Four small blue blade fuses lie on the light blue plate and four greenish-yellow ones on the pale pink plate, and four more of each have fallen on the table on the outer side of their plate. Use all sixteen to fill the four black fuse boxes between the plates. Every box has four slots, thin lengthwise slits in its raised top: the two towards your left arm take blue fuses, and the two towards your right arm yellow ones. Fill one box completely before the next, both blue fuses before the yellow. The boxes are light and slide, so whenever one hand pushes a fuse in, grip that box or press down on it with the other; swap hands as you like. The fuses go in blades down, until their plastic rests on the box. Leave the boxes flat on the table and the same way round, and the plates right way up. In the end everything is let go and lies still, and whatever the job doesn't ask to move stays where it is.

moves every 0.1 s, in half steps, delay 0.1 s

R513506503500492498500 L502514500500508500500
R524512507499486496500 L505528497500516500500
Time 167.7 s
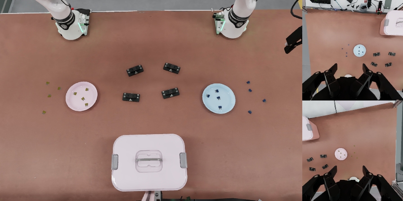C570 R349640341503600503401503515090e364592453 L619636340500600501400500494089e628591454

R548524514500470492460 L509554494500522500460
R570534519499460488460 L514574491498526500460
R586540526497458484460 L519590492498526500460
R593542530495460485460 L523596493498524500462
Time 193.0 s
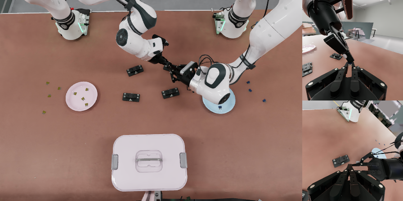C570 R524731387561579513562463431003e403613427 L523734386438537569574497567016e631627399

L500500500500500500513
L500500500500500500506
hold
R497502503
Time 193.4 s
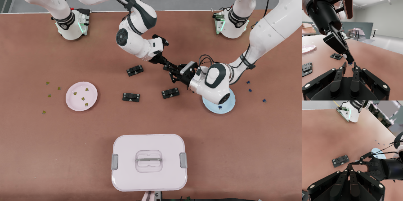C570 R524731387561578512562463431003e403613427 L523734386438537569574497567029e631627399

R497502503
R497502503
R497502503
R497502503
R497502503
R495498505 L506504492
R495494505 L515508484
R482496502503506503497 L518508471501496494500
R469496497505512505497 L518504461500494490500
R444498486512524508497 L501500440500486482500
R421498475515532513497 L481500424503480475500
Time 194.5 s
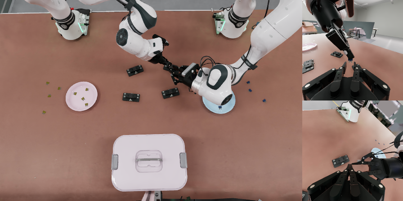C570 R523731387561579512560465428003e403612427 L525736383437539567572495570029e630626399

R404498464517536513497 L456506415502478473500
R397494460517536513497 L438512416502478473500
R401492463517532511497 L431516421501480477500
R404494464516532509497 L424522425503480479471
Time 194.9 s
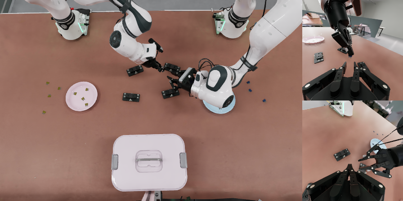C570 R513733380558581508551471419003e401611428 L521736373436546561564487576029e627626399

R406494464516530509497 L421528423504480481471
R405496462518530508497 L417534422506478482472
R427494475515524505497 L435534437506484488487
R429496475513524505497 L433540439506484488500
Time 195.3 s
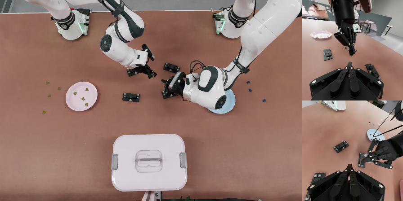C570 R500735371555583505540479411003e397609428 L509736364436554555554481582000e619628398

R428498471513526505497 L430544436506482488500
R421502467515530505497 L423548429505478485500
R433496476513524503497 L438542442506484488500
R432500472515524503497 L432546444505482487500
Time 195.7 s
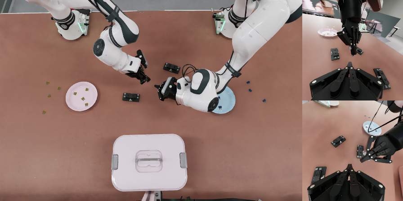C570 R491737365553585502530483406003e395608427 L500739357434556549546478586000e613633397

R432502470515526503497 L430550442505482487500
R426506463515530505497 L424556435504478483500
R428514463515532505497 L421560440504476483500
R436518469515532505497 L427562447502476483500
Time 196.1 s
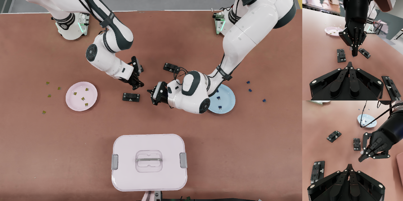C570 R482740358551586500519488403003e393608426 L490741351433559544535474590000e606638396

R448518477515528503497 L439562454503478485500
R462516486513524501497 L457556463503484487500
R475520489513524501497 L470552466503484487500
R482522494513524501497 L477550468503482487500
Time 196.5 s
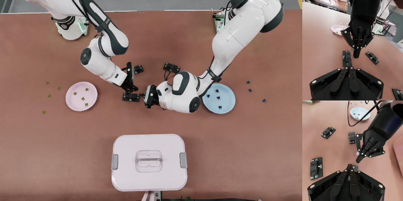C570 R476742354549587498508493401003e392608425 L481745348432562538526472592000e599643397

R486524493511524502497 L481548471501482487500
R488524492509522502497 L483546477501484487500
R492522492509520502497 L483544481502486489500
R494518493506516501497 L488542482502490491500
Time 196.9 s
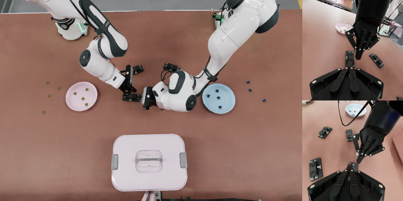C570 R474745353548588498500497400003e393609424 L478747346432565533518471594000e597644397

R498518492506516501497 L488542484502488491500
R502518491504518501497 L488544484502486491500
R505516493504518501497 L491544486502488491500
R505514493504514501497 L493540487503492493500
